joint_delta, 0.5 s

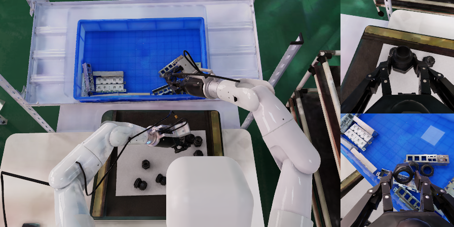R joints 111 -71 -75 51 -87 -52 75, 678 18 414, 52 53 -67, 70 -71 -2, 40. L joints -90 67 79 -60 82 49 -40, 506 -51 209, 24 -62 -75, -96 -28 -7, 41. Camera 69 30 1441, 41 0 -91, 0 -100 0

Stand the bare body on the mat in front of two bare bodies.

R421410511390476634446460 L507492499494496490477459
